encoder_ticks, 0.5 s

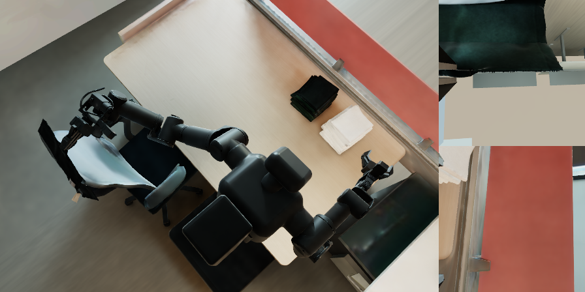R joints -4 -7 0 -116 -7 40 6, 570 -216 223, 95 15 -26, 16 -99 0, 107. L joints 21 50 133 -66 27 -53 66, -468 633 499, -98 -17 -14, -14 2 99, 9. Camera -305 -84 1805, 21 24 -95, 76 -65 0
2007,1965,2049,727,1965,2500,2111,107,2284,2618,3563,1301,2353,1449,2798,9

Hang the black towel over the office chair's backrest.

2007,1965,2049,727,1965,2500,2111,107,2147,2604,3441,1270,2215,1401,2940,0
